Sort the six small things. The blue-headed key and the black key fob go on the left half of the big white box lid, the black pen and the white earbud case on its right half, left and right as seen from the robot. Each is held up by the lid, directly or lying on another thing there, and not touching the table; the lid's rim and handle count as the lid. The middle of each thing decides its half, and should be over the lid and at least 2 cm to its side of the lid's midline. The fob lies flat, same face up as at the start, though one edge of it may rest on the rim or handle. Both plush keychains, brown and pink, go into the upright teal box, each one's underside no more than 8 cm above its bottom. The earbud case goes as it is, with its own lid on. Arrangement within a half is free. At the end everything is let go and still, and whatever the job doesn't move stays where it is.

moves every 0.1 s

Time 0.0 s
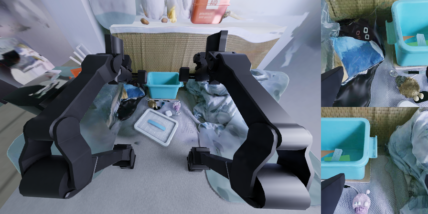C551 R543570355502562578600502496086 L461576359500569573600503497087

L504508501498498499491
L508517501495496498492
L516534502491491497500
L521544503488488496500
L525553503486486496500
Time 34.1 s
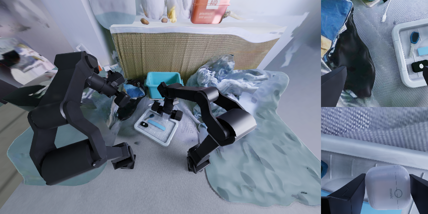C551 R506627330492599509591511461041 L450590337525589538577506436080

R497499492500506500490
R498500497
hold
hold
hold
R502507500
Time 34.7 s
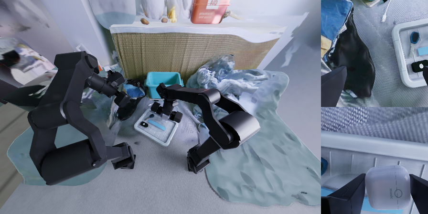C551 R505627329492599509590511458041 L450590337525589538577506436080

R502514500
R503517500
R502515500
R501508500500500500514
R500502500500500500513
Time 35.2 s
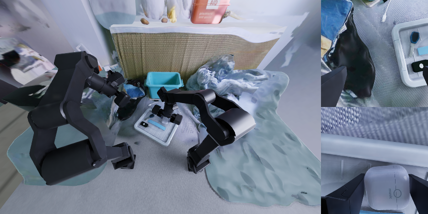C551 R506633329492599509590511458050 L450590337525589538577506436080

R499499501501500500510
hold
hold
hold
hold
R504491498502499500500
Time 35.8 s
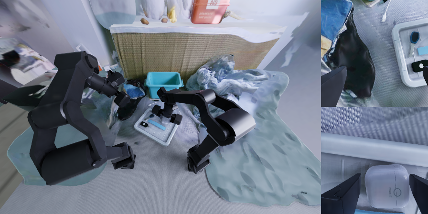C551 R506633328492599510590511458051 L450590337525589538577506436080

R508482496504496499500
R507477511513488497500
R503476528522480496500
R494484547527475495531
R489492558529474494531
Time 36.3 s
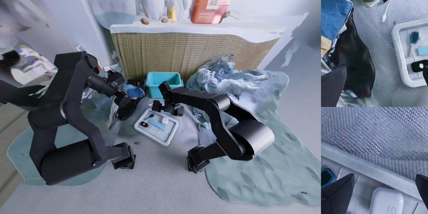C551 R507624340490592537598515490075 L450590337525589538577506436080

R486497560529474494517
R486497559528475495500
R487497549524478496500
R489497542520481496500
R492499528514487497500
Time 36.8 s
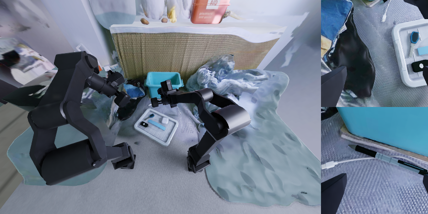C551 R501625364475572565594503533082 L450590337525589538577506436080

R494498519510491498500
R497498509505496500500
R498500503
hold
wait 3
R497507505499499499500
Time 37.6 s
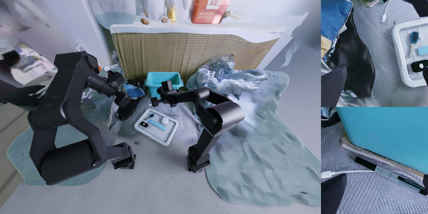C551 R500626368472568568593501538082 L450590337525589538577506436080

R493514510
R493520513
R494522513
R497520508
R498515505
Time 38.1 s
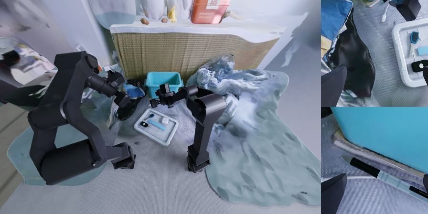C551 R498635372472568567592501538082 L450590337525589538577506436080

R500509492498496498500
R499504481496492496500
R501503475491485492483
R503502474489480489483
R505501477488477488494
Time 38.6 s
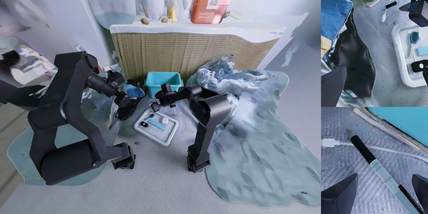C551 R499636363467579551581497558062 L450590337525589538577506436080

R506502478487476488507
R506503480487476488477
R506502483488478488479
R505502488491483491492
R503501491493488494509
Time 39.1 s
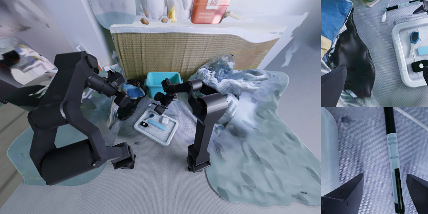C551 R502636355468592522555498584044 L450590337525589538577506436080

R501501495497494497460
R500500499499498499460
R500500500500500500473
R500499501500500500493
R500500499500500500493
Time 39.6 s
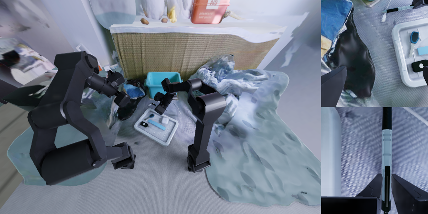C551 R503636355469593520552499586008 L450590337525589538577506436080

R500499500500500500493
hold
hold
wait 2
R500491498500502500493
R500480496500504500493
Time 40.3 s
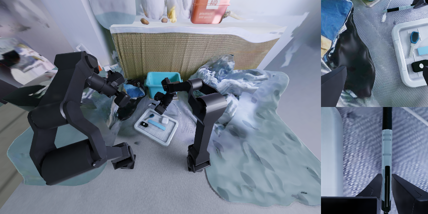C551 R503634354469593520553500585008 L450590337525589538577506436080

R501471487500514500493
R502467477500523501493
R503482464499533501493
R504497457499539502493
R505505453499541502493
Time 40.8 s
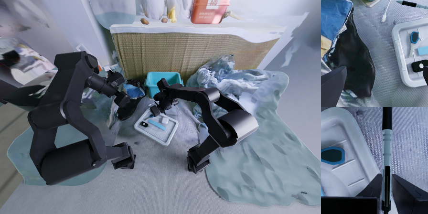C551 R502625339482593531587500549008 L450590337525589538577506436080

R505504454500541501493
R505504454499541501493
R505504453499541501493
R505504454499540502493
R505504454499540502493
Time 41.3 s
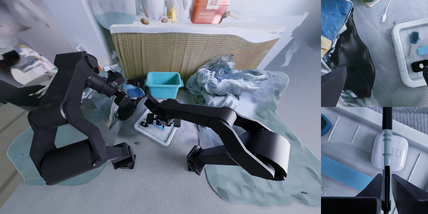C551 R503627316507593535598500481008 L450590337525589538577506436080

R504503462499534501493
R504502468500528500493
R503501478500519500493
R502501483500514500493
R501500492500508500493
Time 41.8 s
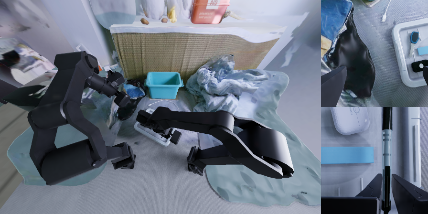C551 R504627304520593530583500445008 L450590337525589538577506436080

R500500497
hold
hold
hold
R500507500
R500514500
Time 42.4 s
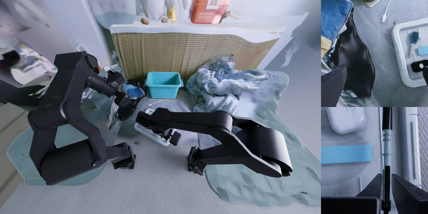C551 R504629304520593530582500443008 L450590337525589538577506436080

R500517500
R500516500499499500493
R500509500499499500517
R501503500500500500517
R501500500500500500516
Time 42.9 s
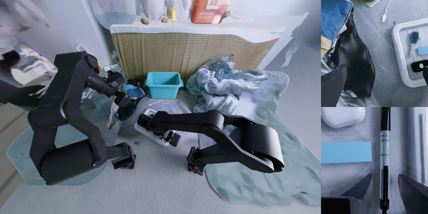C551 R504634304520594529583500444026 L450590337525589538577506436080

R500500499
hold
hold
hold
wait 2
R500491500
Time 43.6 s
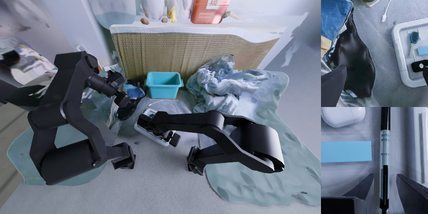C551 R504633304519594530583500444024 L450590337525589538577506436080

R501483501
R505468503
R511457506
R519452510500500500540
R526455512500500500540
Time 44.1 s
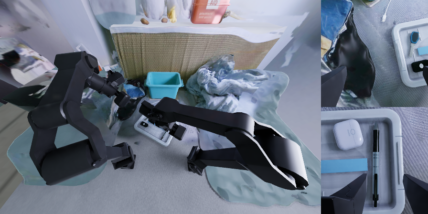C551 R510615307520594529583500444049 L450590337525589538577506436080

R524462511501500500540
R519468509500500500521
R513478505500500500507
R509485504
R503493502
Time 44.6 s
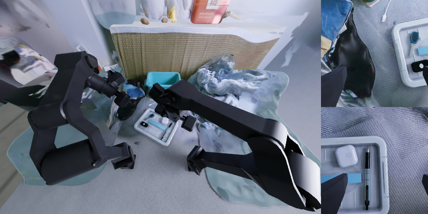C551 R517602311520593530583501444080 L450590337525589538577506436080

R501498501
hold
hold
hold
hold
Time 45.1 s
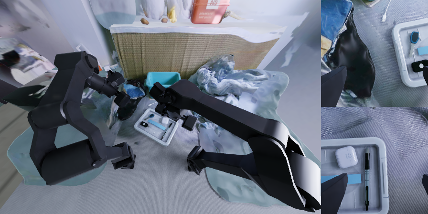C551 R517602311520593530583501444080 L450590337525589538577506436080

hold
hold
hold
hold
hold
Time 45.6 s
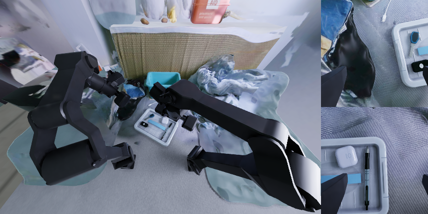C551 R517602311520594530583501444080 L450590337525589538576506436080

hold
hold
hold
hold
hold
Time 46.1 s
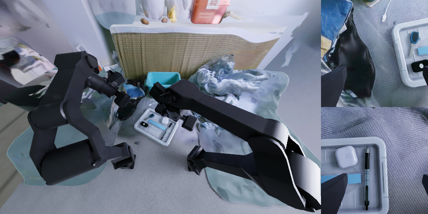C551 R517602311520594530583501444080 L450590337525589538576506436080

done
